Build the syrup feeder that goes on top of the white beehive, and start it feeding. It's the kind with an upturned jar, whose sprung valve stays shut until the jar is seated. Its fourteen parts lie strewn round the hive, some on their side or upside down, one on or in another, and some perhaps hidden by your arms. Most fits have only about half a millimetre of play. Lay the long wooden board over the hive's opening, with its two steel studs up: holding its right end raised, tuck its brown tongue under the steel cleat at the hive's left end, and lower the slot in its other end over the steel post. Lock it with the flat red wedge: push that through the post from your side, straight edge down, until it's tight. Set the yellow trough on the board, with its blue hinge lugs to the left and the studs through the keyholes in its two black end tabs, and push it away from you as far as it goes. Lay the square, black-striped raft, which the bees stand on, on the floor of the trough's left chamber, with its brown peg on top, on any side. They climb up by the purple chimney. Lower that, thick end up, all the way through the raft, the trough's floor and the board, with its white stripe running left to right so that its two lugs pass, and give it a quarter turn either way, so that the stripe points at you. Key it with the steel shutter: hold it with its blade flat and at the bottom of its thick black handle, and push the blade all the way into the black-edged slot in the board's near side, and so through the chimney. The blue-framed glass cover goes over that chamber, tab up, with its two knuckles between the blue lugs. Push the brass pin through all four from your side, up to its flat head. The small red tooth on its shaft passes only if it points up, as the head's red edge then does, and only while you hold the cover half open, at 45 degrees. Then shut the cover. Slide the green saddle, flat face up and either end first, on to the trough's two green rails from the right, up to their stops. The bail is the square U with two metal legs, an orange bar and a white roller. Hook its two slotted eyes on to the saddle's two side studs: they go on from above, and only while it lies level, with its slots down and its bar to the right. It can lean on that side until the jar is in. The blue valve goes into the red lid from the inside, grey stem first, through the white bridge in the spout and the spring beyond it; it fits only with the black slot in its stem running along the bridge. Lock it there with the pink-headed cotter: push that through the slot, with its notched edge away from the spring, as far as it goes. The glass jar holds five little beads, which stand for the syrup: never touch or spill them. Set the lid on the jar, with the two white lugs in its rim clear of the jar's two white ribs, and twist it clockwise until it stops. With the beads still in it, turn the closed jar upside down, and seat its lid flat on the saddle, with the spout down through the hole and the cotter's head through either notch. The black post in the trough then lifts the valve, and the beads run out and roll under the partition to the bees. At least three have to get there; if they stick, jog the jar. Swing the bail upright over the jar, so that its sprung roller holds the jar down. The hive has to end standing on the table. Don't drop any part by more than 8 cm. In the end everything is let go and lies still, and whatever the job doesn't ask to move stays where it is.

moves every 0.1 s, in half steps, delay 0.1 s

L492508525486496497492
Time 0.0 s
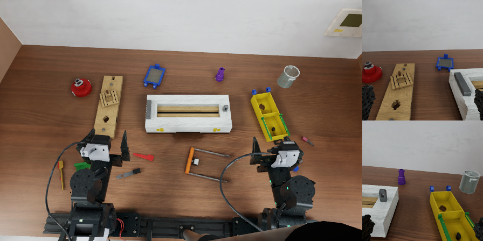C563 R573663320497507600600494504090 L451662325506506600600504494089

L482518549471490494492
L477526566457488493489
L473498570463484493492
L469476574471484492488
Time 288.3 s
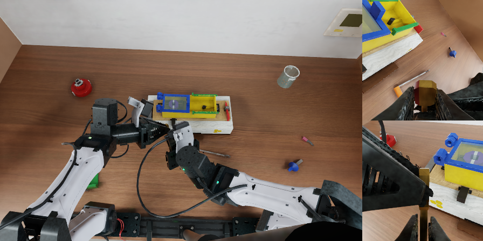C563 R495670323450541576586517547008 L494663327590535528544437436018

R500500500500500500495
R500500500500500500495
R500500500500500500495
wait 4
L500500500500500500518
L500500500500500500518
L500500500500500500514
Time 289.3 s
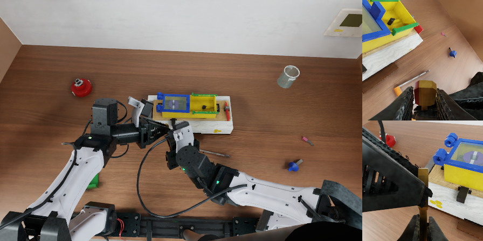C563 R495670323450541576587517547006 L494663327590535528544437436027

hold
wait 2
L488496497
L476492496
L459480491
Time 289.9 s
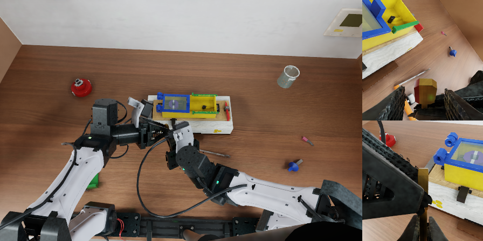C563 R495670323450541576586517547006 L494664327589536527545436438034

L449462492508502499500
L458440497506502498500
L472424502504500496500
R504488502512492497495 L490426507494498496500
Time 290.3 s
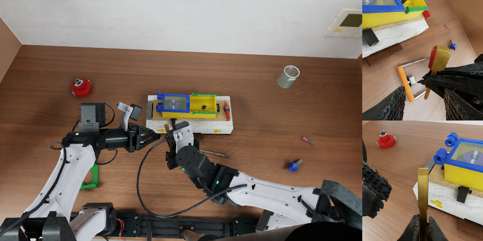C563 R495670323450541576586517547006 L486664323588540525547429448034

R506478504526484494495 L501434510482494495500
R512478501535476489495 L505440514471490494500
R520490495537472481495 L505448514460486495500
R519492491538468477495 L507454512456486495500
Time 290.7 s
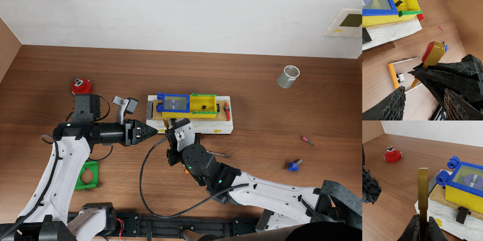C563 R495664325446530578584514553006 L485657323588541523547423456034

R515488489538466477495 L507454512456486497500
R513488487540466477495 L509454509454486497500
R509488485540466477495 L509454511454484497500
R509490483540464477495 L509454511454484497500
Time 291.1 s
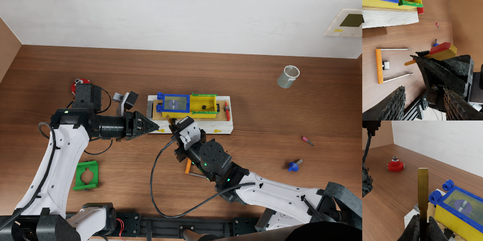C563 R498659327437516576576493564006 L486652323588545516547413484034

R507488481541464479495 L509456509454484499500
R507486479541462479495 L509456509454484499500
R504488478541462479495 L509456509454484499500
R504488478541462481495 L509458507452484497500
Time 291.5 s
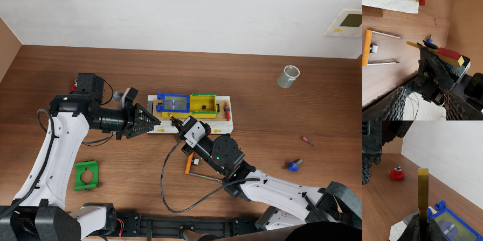C563 R500653329428504569566473570006 L487647323588547509546412511034

R502488476541462481495 L509458507452484497500
R500496476539462479495 L509458507454486497500
R498500476539462479495 L511456507454486497500
R498496478539462481495 L511456507454486497500
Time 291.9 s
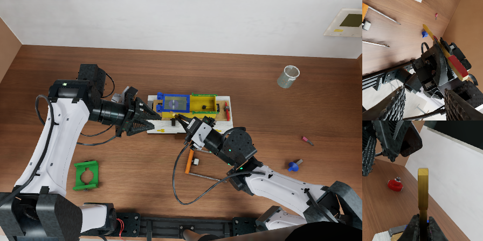C563 R502648330420495560555455570006 L488643323588548503544417535034

R497488480539460483495 L511454507454484495500
R493490480529468488495 L515462507464486497500
R488494479518478493495 L520470505474490496500
R491502481508486495495 L524474502478492496500
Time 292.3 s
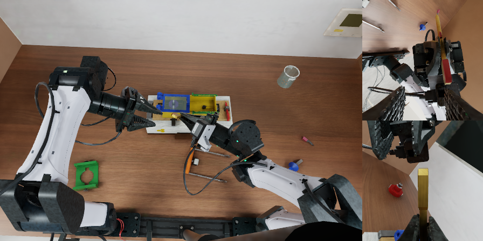C563 R503646329411491545540437567006 L489639323588548497541429558034

R493502488502492498495 L522476502480492495500
R495502492500494498495 L516478505488494495500
R496502494 L510478505494496494500
R498500496 L508478505
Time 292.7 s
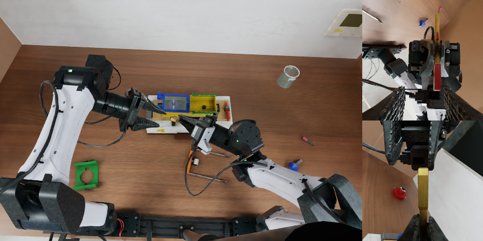C563 R503646328409491541537435567006 L492638323588548495539435565034

L508480505
L506480506
L506480506
L506484506
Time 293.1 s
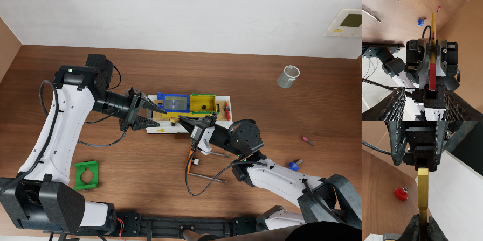C563 R502646327409492540536435567006 L492638323588547495538435566034

L504490502
L502494500
hold
hold
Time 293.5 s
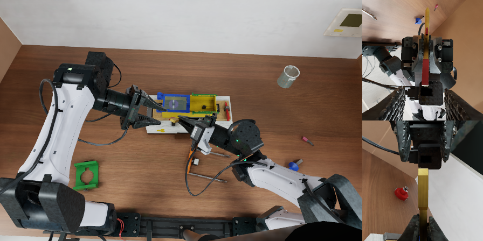C563 R502646327409492540535435567006 L493636323589546495537435566034

hold
hold
L506504500
L514508499
L520514497
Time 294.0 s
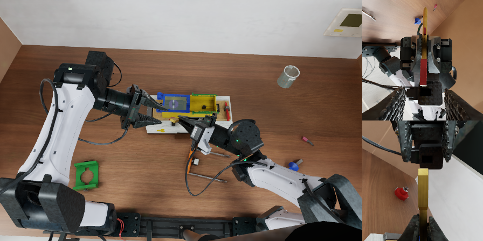C563 R502646327409492540535435568006 L493636324589545496537433565034

L519518491494498500500
L517522485490498501500
L517520481490496501500
L515518481492496503500
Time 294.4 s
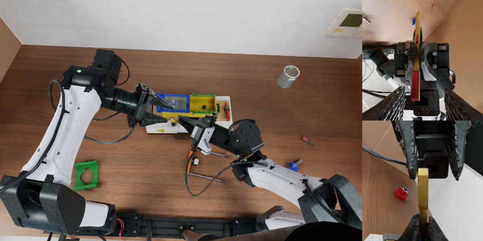C563 R502646327409492540535435567006 L497637326589545496537432564034

L513518479492496503500
L509520481492498503500
L507522483492498505500
L507522485494498504500
